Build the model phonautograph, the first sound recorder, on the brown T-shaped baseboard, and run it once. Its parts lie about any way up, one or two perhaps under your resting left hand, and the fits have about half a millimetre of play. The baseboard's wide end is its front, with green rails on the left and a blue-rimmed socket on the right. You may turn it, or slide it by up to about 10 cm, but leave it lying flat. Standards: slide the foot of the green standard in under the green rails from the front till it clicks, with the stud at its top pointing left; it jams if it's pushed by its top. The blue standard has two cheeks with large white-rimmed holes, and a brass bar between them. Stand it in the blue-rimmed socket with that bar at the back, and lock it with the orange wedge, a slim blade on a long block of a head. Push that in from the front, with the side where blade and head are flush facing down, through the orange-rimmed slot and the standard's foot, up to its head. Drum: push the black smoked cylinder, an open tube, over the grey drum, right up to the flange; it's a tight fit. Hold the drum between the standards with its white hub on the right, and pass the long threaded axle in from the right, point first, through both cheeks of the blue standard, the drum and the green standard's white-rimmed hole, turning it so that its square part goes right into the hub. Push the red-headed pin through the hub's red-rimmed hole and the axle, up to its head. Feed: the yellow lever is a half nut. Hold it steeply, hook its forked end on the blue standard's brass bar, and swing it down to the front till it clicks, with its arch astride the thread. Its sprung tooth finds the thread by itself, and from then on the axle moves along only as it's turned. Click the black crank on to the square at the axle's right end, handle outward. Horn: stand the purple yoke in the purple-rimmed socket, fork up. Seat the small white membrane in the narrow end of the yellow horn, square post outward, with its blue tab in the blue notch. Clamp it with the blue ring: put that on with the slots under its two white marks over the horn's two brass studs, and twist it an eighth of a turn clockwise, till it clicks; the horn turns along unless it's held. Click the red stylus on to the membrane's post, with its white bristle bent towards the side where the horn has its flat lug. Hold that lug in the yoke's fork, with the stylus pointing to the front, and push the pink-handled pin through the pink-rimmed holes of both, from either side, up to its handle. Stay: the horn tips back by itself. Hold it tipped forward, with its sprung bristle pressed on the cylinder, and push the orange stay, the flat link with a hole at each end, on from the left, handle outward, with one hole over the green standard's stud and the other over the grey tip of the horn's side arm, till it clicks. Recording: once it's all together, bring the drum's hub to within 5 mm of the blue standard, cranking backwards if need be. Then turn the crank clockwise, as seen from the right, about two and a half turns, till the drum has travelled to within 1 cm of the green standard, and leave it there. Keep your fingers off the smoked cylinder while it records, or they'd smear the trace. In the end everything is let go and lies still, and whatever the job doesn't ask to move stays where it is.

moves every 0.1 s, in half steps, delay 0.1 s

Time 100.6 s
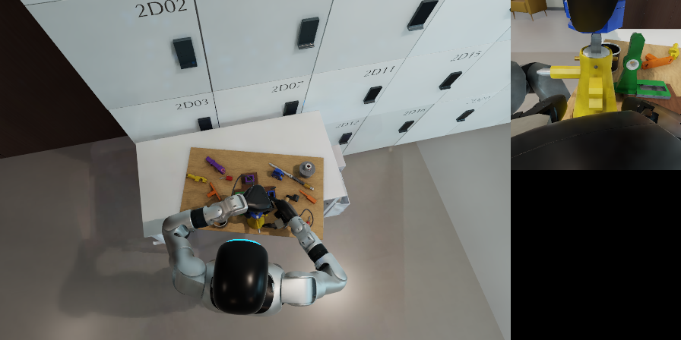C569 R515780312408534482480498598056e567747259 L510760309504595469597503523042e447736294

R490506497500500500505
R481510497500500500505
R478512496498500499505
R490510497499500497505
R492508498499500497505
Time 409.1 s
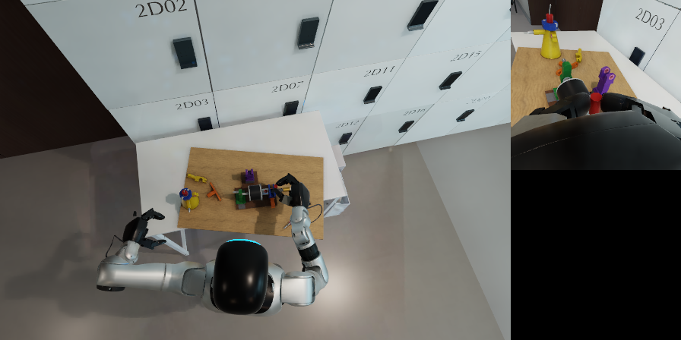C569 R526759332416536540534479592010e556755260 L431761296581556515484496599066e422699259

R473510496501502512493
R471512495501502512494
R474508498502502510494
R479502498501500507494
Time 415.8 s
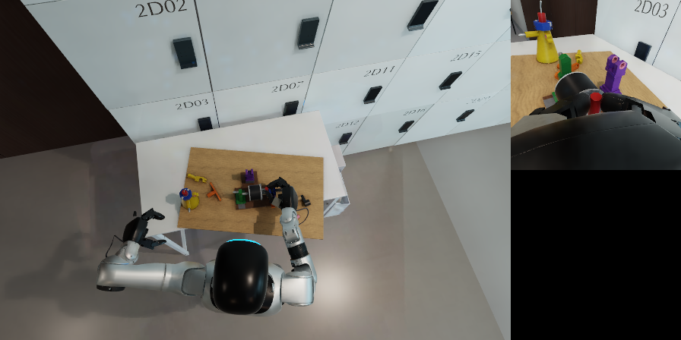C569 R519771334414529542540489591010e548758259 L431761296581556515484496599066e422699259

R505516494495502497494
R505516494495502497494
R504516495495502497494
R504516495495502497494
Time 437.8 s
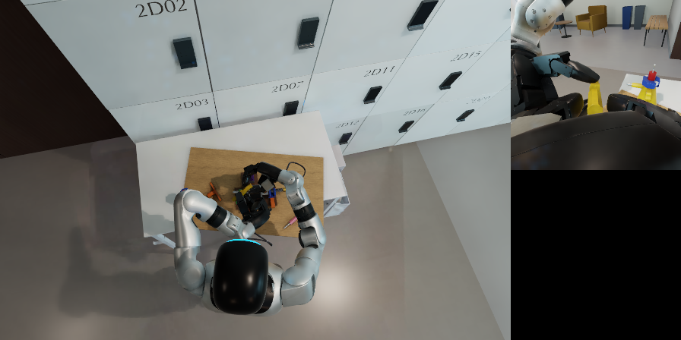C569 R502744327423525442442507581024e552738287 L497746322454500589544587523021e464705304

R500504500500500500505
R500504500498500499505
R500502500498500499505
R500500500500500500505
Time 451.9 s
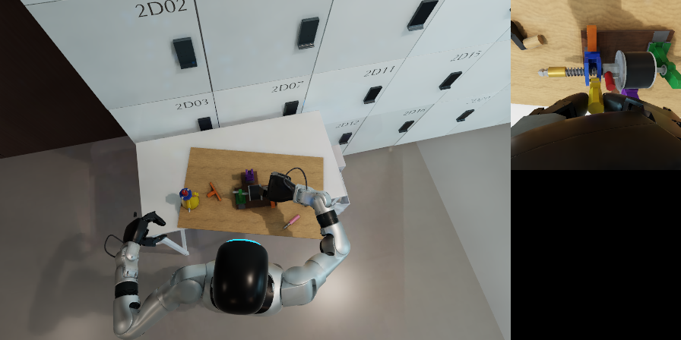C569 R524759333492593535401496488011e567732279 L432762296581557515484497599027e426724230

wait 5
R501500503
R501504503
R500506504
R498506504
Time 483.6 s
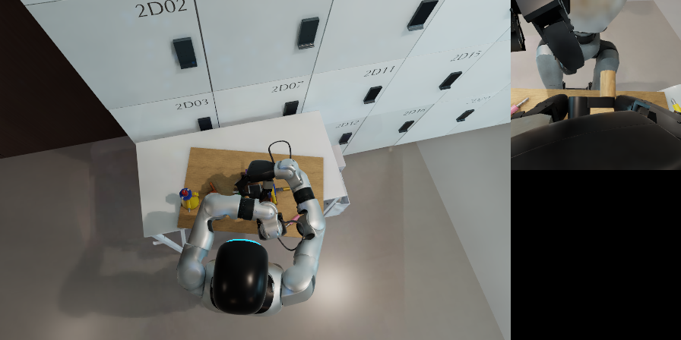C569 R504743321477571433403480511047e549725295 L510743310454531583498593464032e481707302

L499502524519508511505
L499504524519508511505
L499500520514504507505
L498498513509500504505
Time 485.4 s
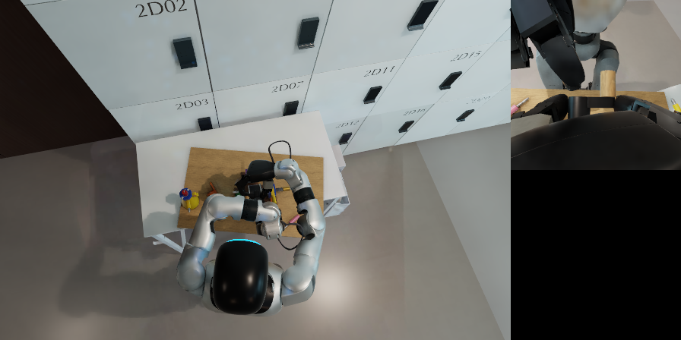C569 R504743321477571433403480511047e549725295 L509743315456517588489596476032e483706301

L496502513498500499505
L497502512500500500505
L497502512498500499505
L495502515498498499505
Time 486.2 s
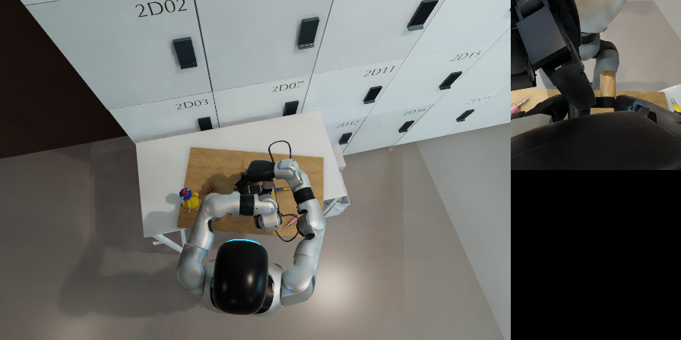C569 R504743321477571433403480511047e549725295 L508744319455518587490596475032e481708302

L500502500500500500505
L500500500501500498505
L500500500498500499505
L500500500498500499505
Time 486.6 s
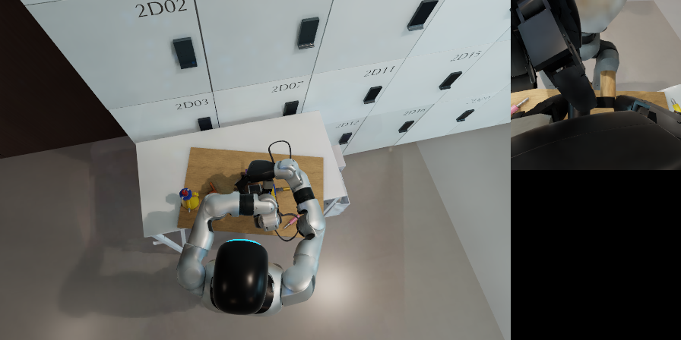C569 R504743321477571433403480511047e549725295 L507744320455518587490596475032e481708302

L500502500500500500505
L501500498500500500505
L500500500500500500467
L500500500500500500467
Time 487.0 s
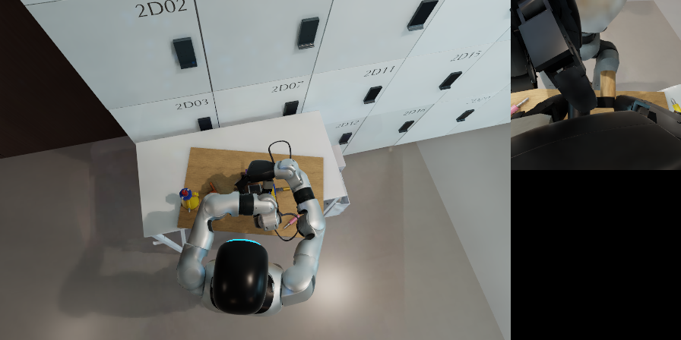C569 R504743321477571433403480511047e549725295 L507744320455519587490596474028e481708302

L500500500500502500479
L500500500500502500483
L500500500500500500483
L500500500500500500483
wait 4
R500500500500500500516
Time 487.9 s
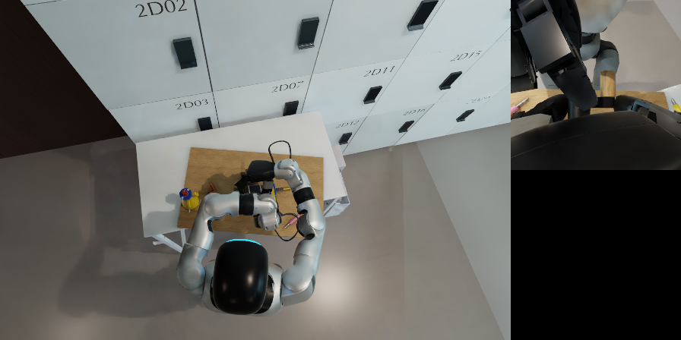C569 R504743321477571433403480511047e549725295 L507744320455519587490596474021e481708302

R500500500500500500516
R500500500500500500513
R500500500500500500509
R500500500500500500507
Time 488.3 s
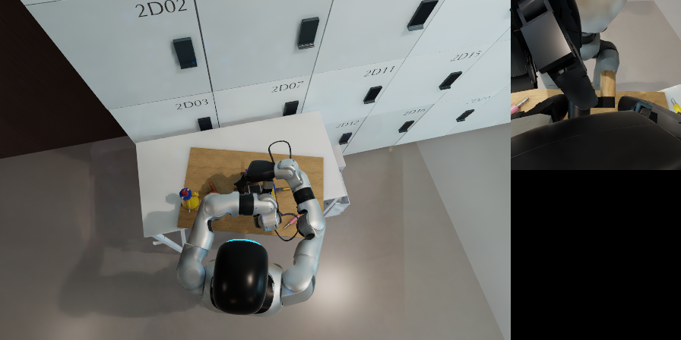C569 R504743321478571433403480511051e549725295 L507744320455519587490596474021e481708302

R500500500500500500507
R500500500500500500506
R500500500500500500506
R500500500500500500505
R500500500500500500505
R500500500500500500505
R500500500500500500505
R505486513500500500505
R507474526500500500505
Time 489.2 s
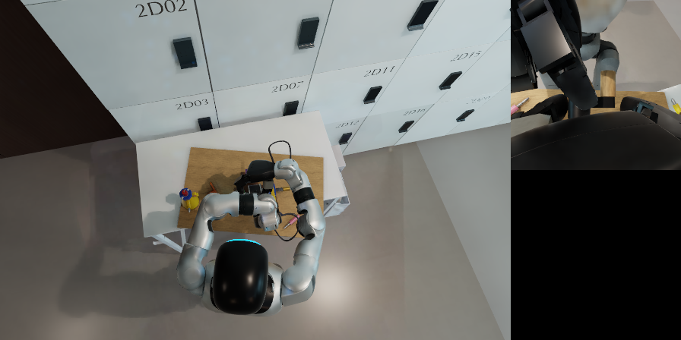C569 R504743321478571433403480511053e548724295 L507744320455519587490596474021e481708302

R509470531499502502505
R512476526499502502505
R528482525498514504505
R547484527497524505505
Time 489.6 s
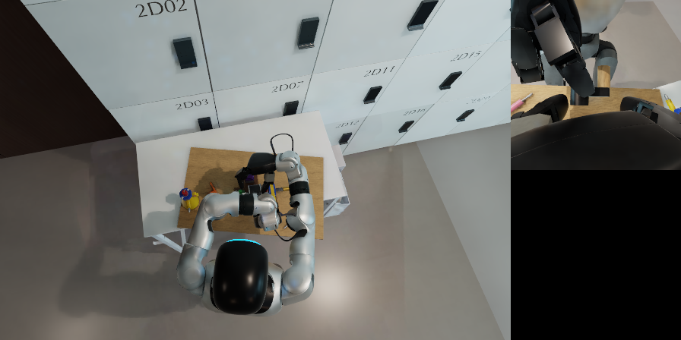C569 R505738326477571433403479512053e541719298 L507744320455519587490596474021e481708302

R562486528496534507505
R564484524495536511505
R568490520494540513505
R563492513497538512505e579520465
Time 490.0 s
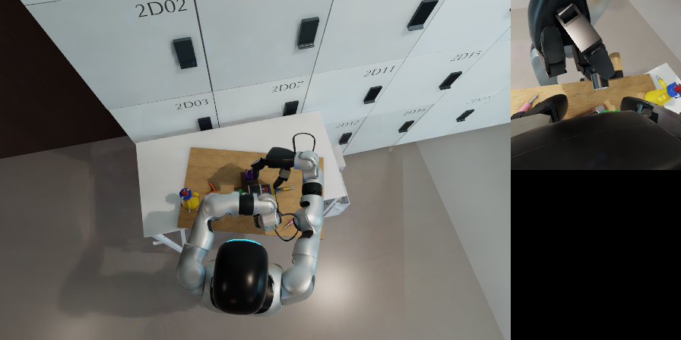C569 R517736331458567439409475534053e548719296 L507744320455519587490596474021e481708302

R558502504496536509505
R563510499496536509505
R561520490495538506505
R560526482496538505505
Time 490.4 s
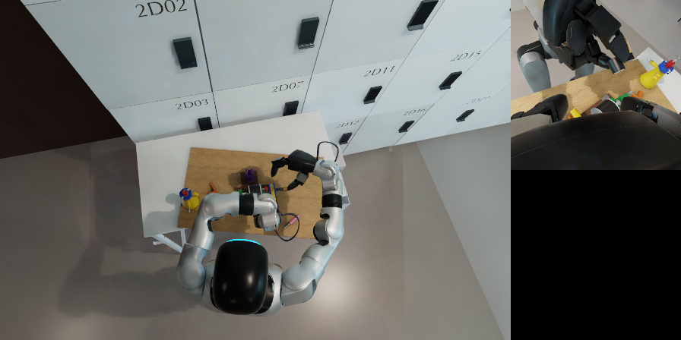C569 R530738331441562449422472556053e562723288 L507744320455519587490596474021e481708302

R537516484497524501505
R527518477496522498505
R529526468494524495505
R530528466492522494505
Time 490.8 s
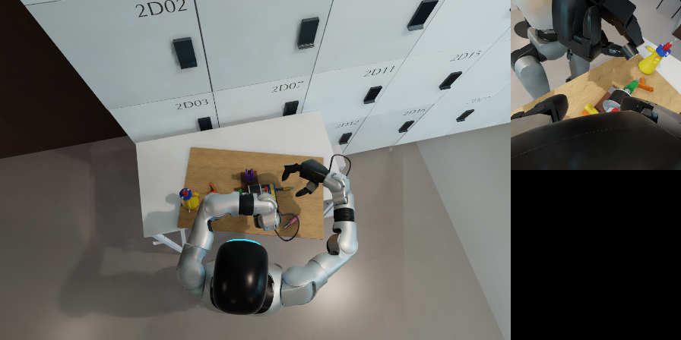C569 R538743327433561457433475570053e571725278 L507744320455519587490596474021e481708302

R516518468494516495505
R511514468495516497505
R514512467493516496505
R506508474495512497505
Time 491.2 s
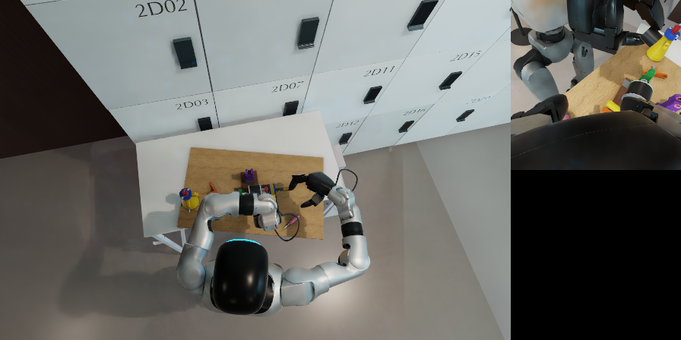C569 R543748320431561461440482578053e577723268 L507744320455519587490596474021e481708302

R505502485498508499505
R504502487498506499505
R504502487496506498505
R505502485496506498505
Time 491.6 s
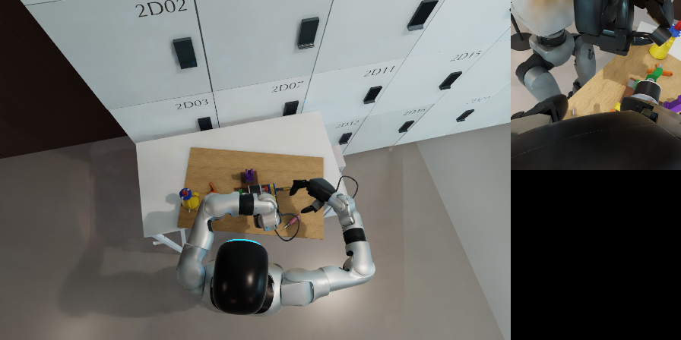C569 R543749317430561463444485581053e579721263 L507744320455519587490596474021e481708302

R504502487496506500505
R506502487496506500505
R506502487496506500505
R506500492498506499505
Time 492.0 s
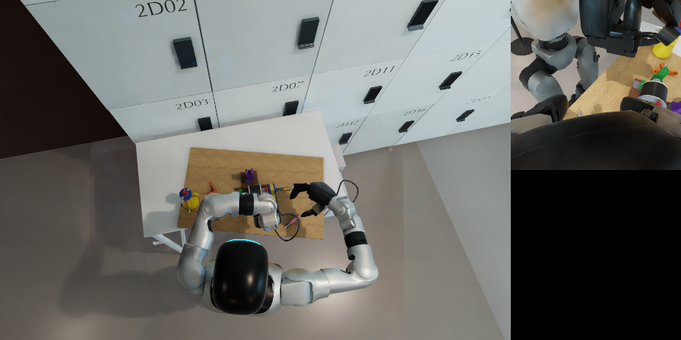C569 R543750314429560462445488583053e579720261 L507744320455519587490596474021e481708302

R504498495500504500505
R504498500501504498505
R506500501501502498505
R506500501501502498505
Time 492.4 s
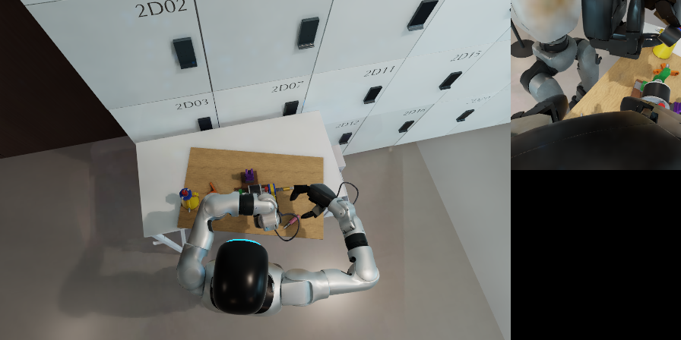C569 R543750313429559462446489584053e580719260 L507744320455519587490596474021e481708302

R505500503501502498505
R505500503500502500505
R504500502500502500505
R504502500500500500505
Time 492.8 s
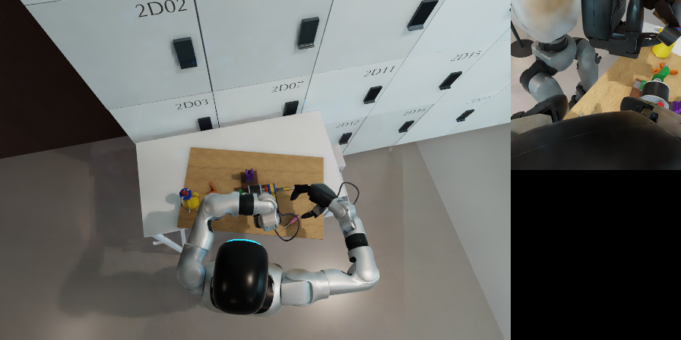C569 R544750313428559463447488584053e580719260 L507744320455519587490596474021e481708302

R501502498500500500505
R500500500500500500505
R498500499500500500505
R498500499500500500505
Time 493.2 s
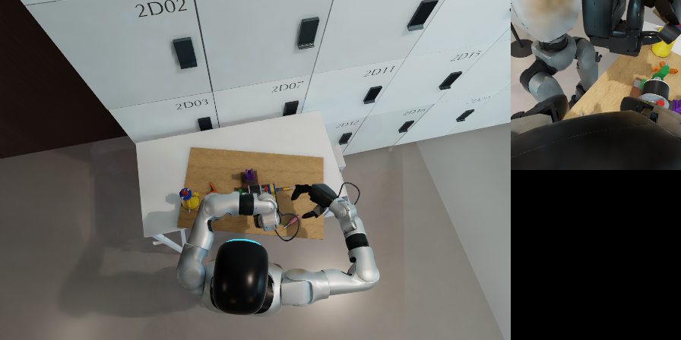C569 R544750313428559463447488584053e580719260 L507744320455519587490596474021e481708302

R500500500500500500505
R502500501500500500505
R502500501500500500505
R500500500500500500505 L502482496495492488490
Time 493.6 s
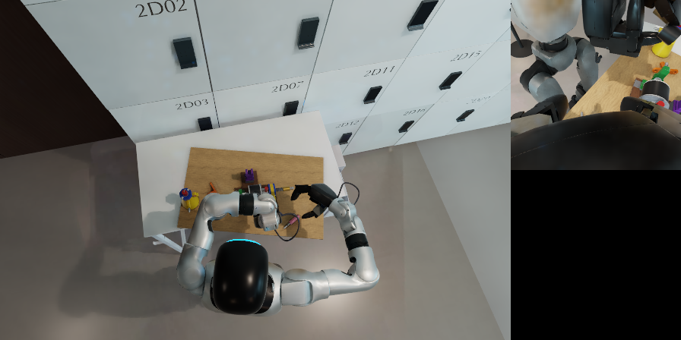C569 R544750313428559463447488584053e580719260 L507744320455519587490596474021e480707302

R500500500500500500505 L504464493488484479490
R498500499500500500505 L515462492482478469490
R498500499500500500505 L526470493481476466490
R498500499500500500505 L532476498480474464490
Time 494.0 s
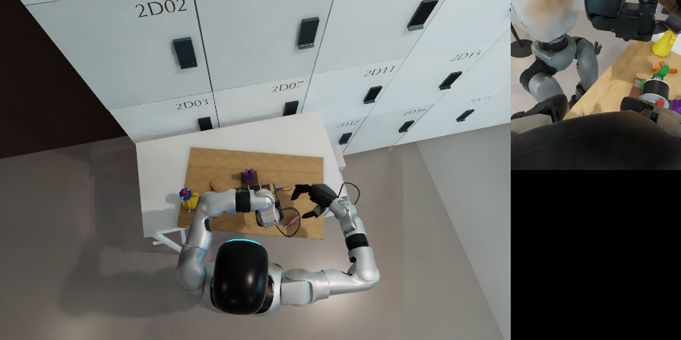C569 R544750313428559463447488584053e580719260 L508739320451528582504595469021e479704302

R502500501500500500505 L532476502483474463490
R502500501500500500505 L533478501481476462490
R502500501500500500505 L534478503483476463490
R500500500500500500505 L533480505481476462490
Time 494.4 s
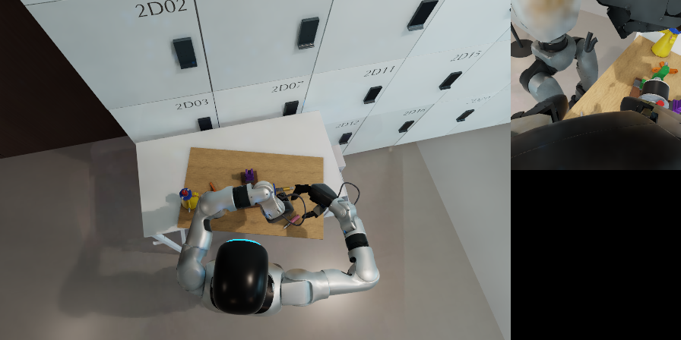C569 R544750313428559464447488584053e580719260 L513735320447547570528588462021e479703302

R498500499500500500505 L533480505480476464490
R498500499500500500505 L532480507478476463490
R500500500500500500505 L532482507478476463490
R500500500500500500505 L530482506478478463490
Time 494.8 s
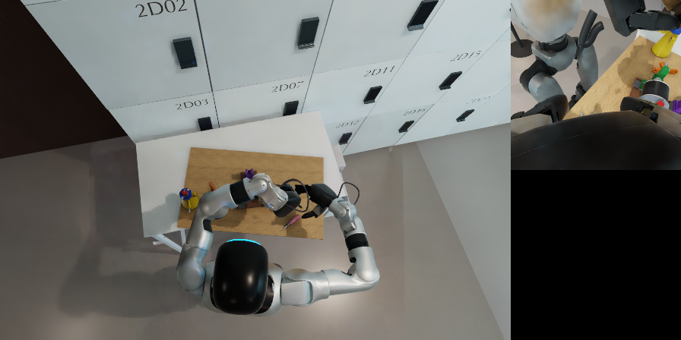C569 R544750313428559463447488584053e580719260 L518733321450565557551575458021e480703302

R502500501500500500505 L530484508477478464490
R500500500500500500505 L527486509476478466490
R500500500500500500505 L524488510476476466490
R500500500500500500505 L522488509475476465490
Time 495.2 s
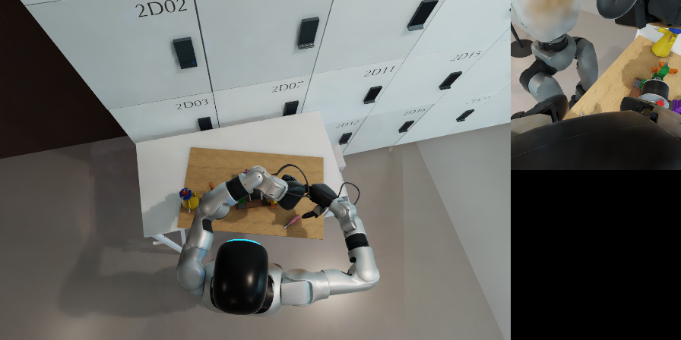C569 R544750313428559464447488584053e580719260 L523730322458581541570558458021e479703302

R500500500500500500505 L522488511474476467490
R500500500500500500505 L518488513474476467490
R500500500500500500505 L516492512471476468490
R500500500500500500505 L515494510471478468490
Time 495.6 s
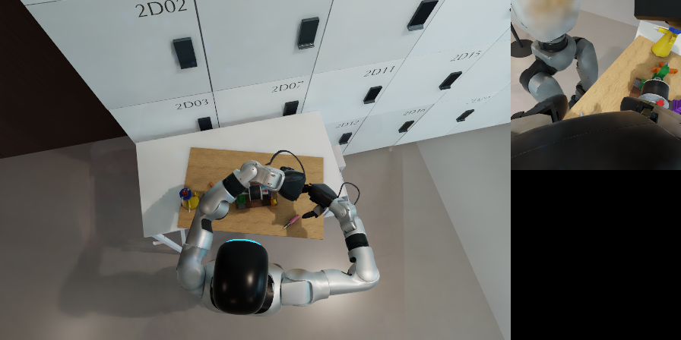C569 R544750313428559464447488584053e580719260 L526730325469592523584538462021e479705302

R500500500500500500505 L514492512471476468490
R500500500500500500505 L512494512470478470490
R500500500500500500505 L511496514468478469490
R500500500500500500505 L507500512468476471490
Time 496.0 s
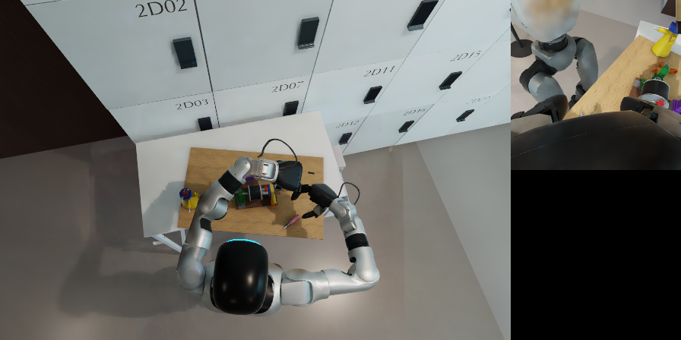C569 R544750313428559464447488584053e580719260 L527730327482598504594518471021e478707303

R500500500500500500505 L508502511468476471490
R500500500500500500505 L505504512468478473490
R500500500500500500505 L505504512468478473490
R500500500500500500505 L501506512468478475490
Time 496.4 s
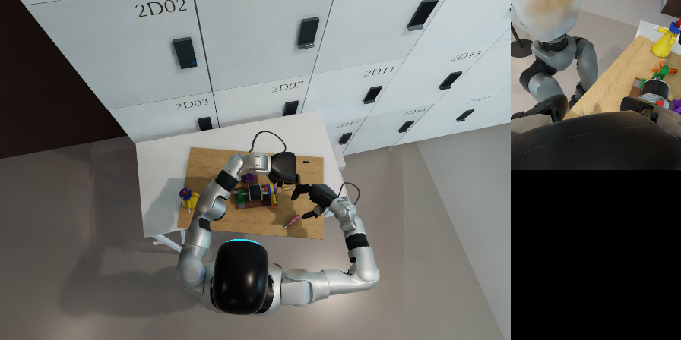C569 R544750313428559464447488584053e580719260 L527732330498599483599500484021e476711304

R500500500500500500505 L503506508471482477490
R500500500500500500505 L504502506477486482490
R500500500500500500505 L503502504481488484490
R500500500500500500505 L504502502482490487490
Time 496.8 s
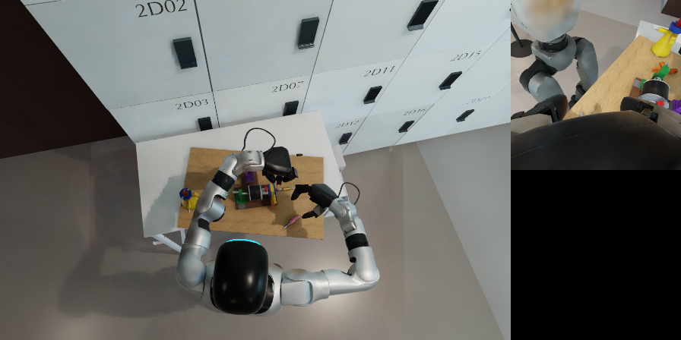C569 R544750313428559464447488584053e580719260 L526735331510594468599488496021e475714304

R500500500500500500505 L502504501480490486490
R500500500500500500505 L502500501484492488490
R500500500500500500505 L503498499491496491490
R500500500500500500505 L504492500498498495490
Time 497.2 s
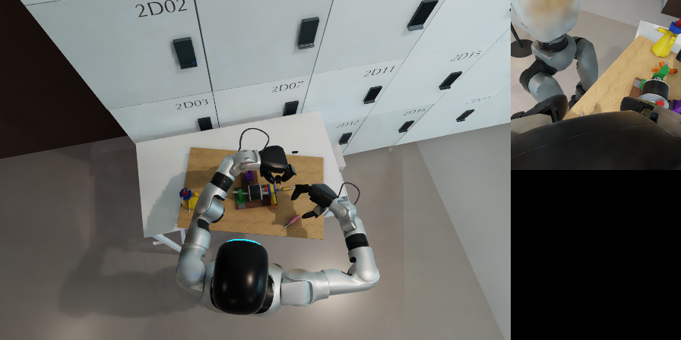C569 R544750313428559464447488584053e580719260 L526737332518589459598483505021e474717304

R500500500500500500505 L505492498
R500500500500500500505 L505490498
R500500500500500500505 L506490496
R500500500500500500505 L506490496
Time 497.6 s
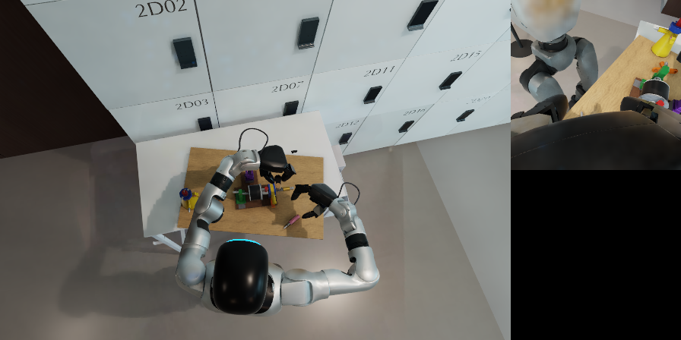C569 R544750313428559464447488584054e580719260 L526737332519589458598482506021e474717304

R500500500500500500505 L505490498
R500500500500500500505 L504492497
R500500500500500500505 L503496499
R500500500500500500505
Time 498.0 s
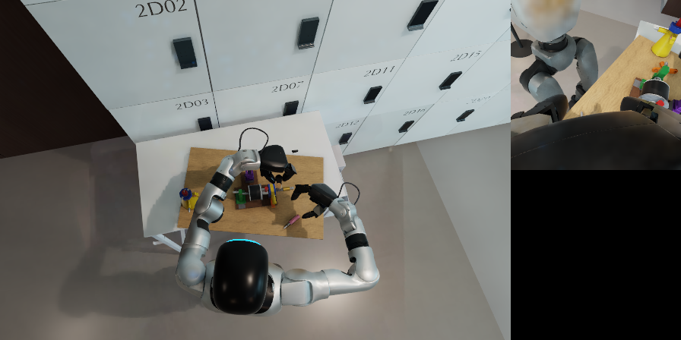C569 R544750313428559464447488584054e580719260 L527736332520589458598481505021e474717304

R500500500500500500505
R500500500500500500505
R500500500500500500505
R500500500500500500505
R518482518507500495505 L496512503487494494490
R535466533513502491505 L492522503474486489490
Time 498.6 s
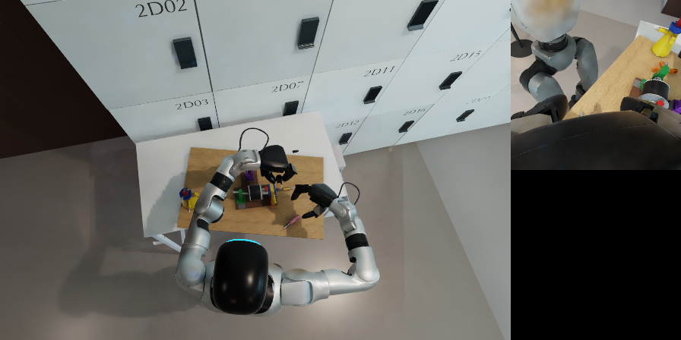C569 R544750313429560464447488584054e580719260 L527736332520588458598480506021e474717304

R532470529512502493505 L495520502477488489490
R524472523520496490505 L493520501474486489490
R518468522529490485505 L491524500470486488490
R509466522536484482505 L491536496462484486490
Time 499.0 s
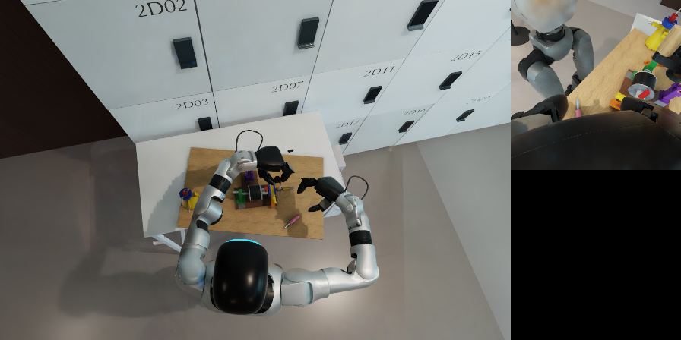C569 R549744318432567470446483582054e580718262 L526741332529580447596476516021e473721303

R501472516536482480505 L493538492460484487490
R494478508536480480500 L496542480457488488490
R490480506538480481500 L501542471457490488490
R486482502538478481495 L510534462465498490490
